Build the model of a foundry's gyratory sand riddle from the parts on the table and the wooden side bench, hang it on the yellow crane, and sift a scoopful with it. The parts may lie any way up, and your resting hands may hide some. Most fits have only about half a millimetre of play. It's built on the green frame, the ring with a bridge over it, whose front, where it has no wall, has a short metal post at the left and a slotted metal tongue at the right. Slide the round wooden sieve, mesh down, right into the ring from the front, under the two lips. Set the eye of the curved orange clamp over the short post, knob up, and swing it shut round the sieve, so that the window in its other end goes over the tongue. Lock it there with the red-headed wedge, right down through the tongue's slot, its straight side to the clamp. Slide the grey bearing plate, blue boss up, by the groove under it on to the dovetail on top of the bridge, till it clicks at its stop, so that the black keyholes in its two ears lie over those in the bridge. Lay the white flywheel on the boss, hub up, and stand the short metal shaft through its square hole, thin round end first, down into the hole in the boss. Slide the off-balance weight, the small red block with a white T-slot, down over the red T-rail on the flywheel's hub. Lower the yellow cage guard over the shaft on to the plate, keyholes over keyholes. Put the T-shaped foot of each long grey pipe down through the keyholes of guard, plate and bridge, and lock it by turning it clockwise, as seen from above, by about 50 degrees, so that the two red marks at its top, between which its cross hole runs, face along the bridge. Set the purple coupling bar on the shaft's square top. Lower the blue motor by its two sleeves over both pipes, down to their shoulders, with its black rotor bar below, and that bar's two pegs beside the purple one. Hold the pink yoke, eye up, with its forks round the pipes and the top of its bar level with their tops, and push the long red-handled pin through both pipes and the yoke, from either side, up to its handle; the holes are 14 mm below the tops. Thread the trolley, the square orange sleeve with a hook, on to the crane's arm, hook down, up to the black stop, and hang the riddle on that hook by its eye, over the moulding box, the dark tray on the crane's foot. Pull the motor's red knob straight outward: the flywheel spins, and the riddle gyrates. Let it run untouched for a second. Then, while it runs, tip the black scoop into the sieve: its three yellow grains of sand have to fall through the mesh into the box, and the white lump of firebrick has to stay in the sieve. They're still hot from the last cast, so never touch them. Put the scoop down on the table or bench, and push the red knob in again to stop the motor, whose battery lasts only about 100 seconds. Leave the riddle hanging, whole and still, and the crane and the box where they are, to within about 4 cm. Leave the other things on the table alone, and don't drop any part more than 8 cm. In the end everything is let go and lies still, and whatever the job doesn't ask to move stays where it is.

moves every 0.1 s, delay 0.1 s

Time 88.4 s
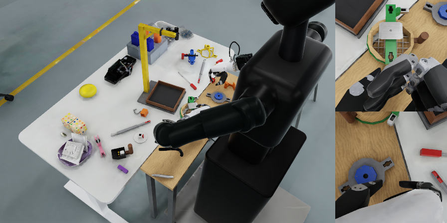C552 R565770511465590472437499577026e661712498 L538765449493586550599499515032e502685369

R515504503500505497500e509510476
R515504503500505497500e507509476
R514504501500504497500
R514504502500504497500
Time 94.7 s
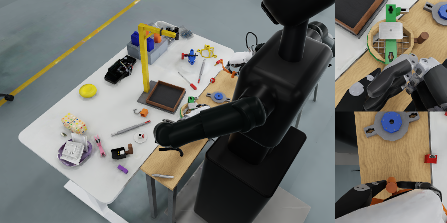C552 R591764522480595477420498561015e682697494 L538765449493586550599499515032e502685369

R512500507501489499490
R513502507501489498490
R513502506501485499490e499477518
R510501508501490499490e498480517
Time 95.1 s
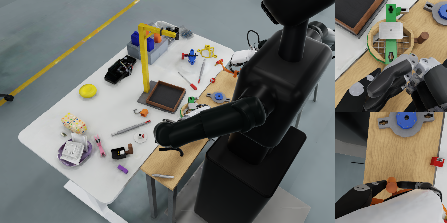C552 R596765523485595473410498544015e683690499 L538765449493586550599499515032e502685369

R510500510502489499490
R511502507501485499490
R510502508501489499490
R508502508501489500490
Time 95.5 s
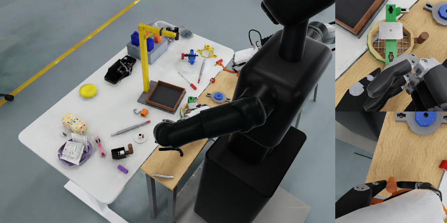C552 R600765525491595472404499527015e682684504 L538765449493586550599499515032e502685369

R510504507501486499490
R508503508501490499490e492492512
R506503507501491500490e491492513
R506503509502489500490
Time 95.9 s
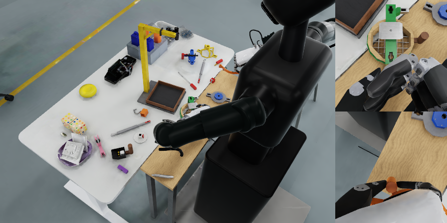C552 R604767526496595470401500511015e680682507 L538765449493586550599499515032e502685369

R506504509502489500490
R503503506501493501490
R501505503500496501490e492496509
R501507501500496500490e490495510
